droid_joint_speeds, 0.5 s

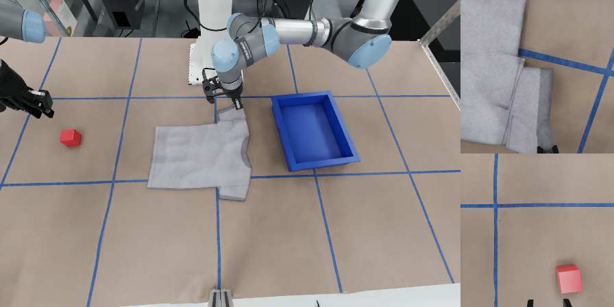R joints 67 -89 122 -101 129 33, 450 -528 242, 0 0 -100, -1 -100 0, 34. L joints -25 -137 -97 -63 -115 11, 310 82 101, -22 21 -95, -96 -22 18, 11. Camera 855 -11 803, -41 7 -91, 6 100 5

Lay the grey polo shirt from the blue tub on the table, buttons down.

[0.00, 0.00, 0.00, 0.00, 0.00, 0.00, 0.61, -0.24, -0.22, 0.39, 0.08, -0.27, 0.58, 1.00]
